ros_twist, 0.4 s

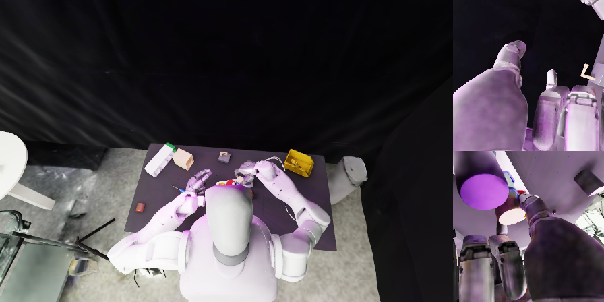R 445 -49 80, -16 23 -96, -83 -56 1, 35, tips -46 -74 199, -45 -121 200, -25 -78 97, -4 -80 91, 14 -84 82. L 415 120 227, 55 -82 16, 57 22 -79, 54, tips -48 71 195, -48 137 196, -22 83 95, -3 85 90, 15 90 78. Camera -93 -1 1357, 50 3 -87, 4 -100 -1

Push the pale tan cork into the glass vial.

right_twist: {linear: {x: -0.002, y: 0.000, z: -0.014}, angular: {x: -0.04, y: 0.00, z: 0.00}}
right_gripper: {position: 0.021}
right_thumb: {thumb_x: 0.000, thumb_y: 0.000, thumb_z: 0.000}
right_index: {index_x: 0.000, index_y: 0.000, index_z: 0.000}
right_middle: {middle_x: 0.000, middle_y: 0.000, middle_z: 0.000}
right_ring: {ring_x: 0.000, ring_y: 0.000, ring_z: 0.000}
right_little: {little_x: 0.000, little_y: 0.000, little_z: 0.000}
left_twist: {linear: {x: 0.000, y: 0.000, z: 0.000}, angular: {x: 0.00, y: 0.00, z: 0.00}}
left_gripper: {position: 0.057}
left_thumb: {thumb_x: 0.000, thumb_y: 0.000, thumb_z: 0.000}
left_index: {index_x: 0.000, index_y: 0.000, index_z: 0.000}
left_middle: {middle_x: 0.000, middle_y: 0.000, middle_z: 0.000}
left_ring: {ring_x: 0.000, ring_y: 0.000, ring_z: 0.000}
left_little: {little_x: 0.000, little_y: 0.000, little_z: 0.000}
